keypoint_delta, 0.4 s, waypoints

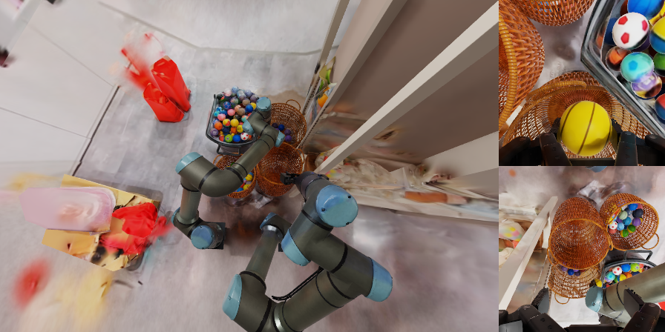R 175 636 181, 0 88 48, -100 -1 3, 88. L 97 1049 623, 10 98 14, -62 -5 79, 57. Camera 1553, -1 95 32, 100 1 0

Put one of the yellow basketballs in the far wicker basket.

L556581580525502466477497530
